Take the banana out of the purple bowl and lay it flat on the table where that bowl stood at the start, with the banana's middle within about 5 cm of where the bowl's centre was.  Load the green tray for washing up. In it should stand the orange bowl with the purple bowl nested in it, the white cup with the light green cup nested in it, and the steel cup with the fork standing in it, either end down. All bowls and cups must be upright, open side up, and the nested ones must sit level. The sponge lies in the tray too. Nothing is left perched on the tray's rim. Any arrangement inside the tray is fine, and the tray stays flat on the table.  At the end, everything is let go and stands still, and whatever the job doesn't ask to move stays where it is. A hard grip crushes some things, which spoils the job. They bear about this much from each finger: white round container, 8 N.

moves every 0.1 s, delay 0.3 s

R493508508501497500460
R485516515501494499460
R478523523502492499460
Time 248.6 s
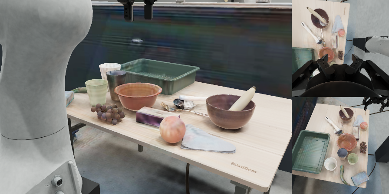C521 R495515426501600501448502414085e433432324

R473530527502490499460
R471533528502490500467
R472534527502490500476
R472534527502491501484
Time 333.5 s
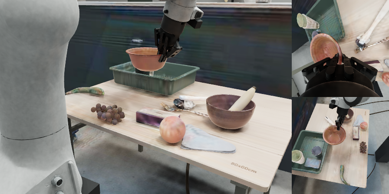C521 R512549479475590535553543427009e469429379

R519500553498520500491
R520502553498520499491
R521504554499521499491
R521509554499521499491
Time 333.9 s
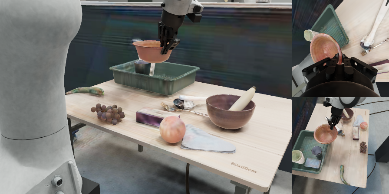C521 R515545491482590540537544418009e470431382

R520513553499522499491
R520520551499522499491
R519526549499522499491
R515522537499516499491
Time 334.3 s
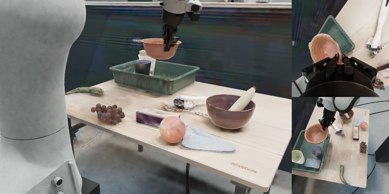C521 R519545503489590542520543412009e473435389

R514524533500514498491
R513523529500513498491
R513522527500513498491
R510517523500510498491
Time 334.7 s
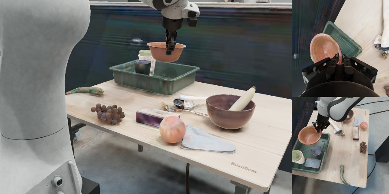C521 R522551513496591542503542409009e476440398

R508515521500509497491
R508513519500508497491
R507512517500508497491
R506512516500507497491
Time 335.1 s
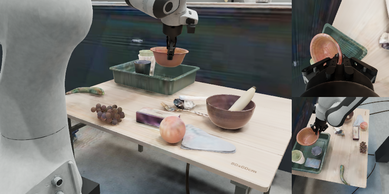C521 R524557518500591542494542409009e477445403

R506512515500506497491
R506511515500506497491
R506511515500506497491
R506509515501505497491
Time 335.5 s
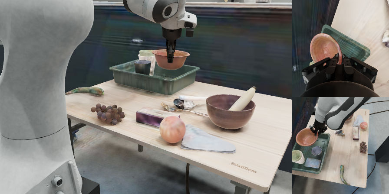C521 R524560519503591541489541410009e476447406

R505507513501504497491
R505504512501503497491
R504502511500502498491
R504501511500502498491
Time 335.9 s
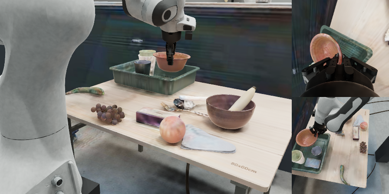C521 R525563521505591541485541410009e476449408

R504501511500502498491
R503502509
R502503506
R501502503
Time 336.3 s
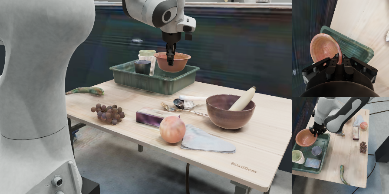C521 R526563522506591541484542411009e476449409

hold
hold
hold
hold
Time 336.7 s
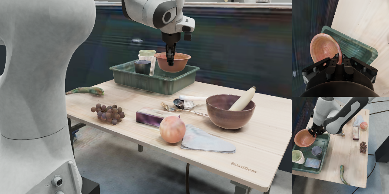C521 R526564524507591541483542411009e476451411

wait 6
R497510497
R495520496
R495521496
R494526497
R494525498
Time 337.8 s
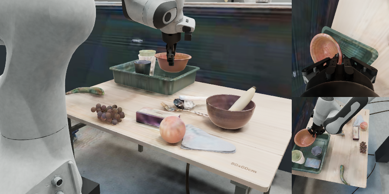C521 R526564524507591541483542411009e476451411

R495523498
R497517499
R497514499
R498512499
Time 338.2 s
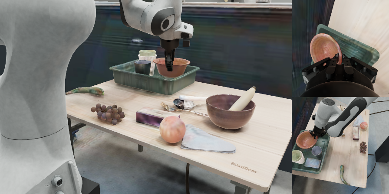C521 R525571523508591541483541410009e476453413

R497512499
R497513499
R497514498
R498514498
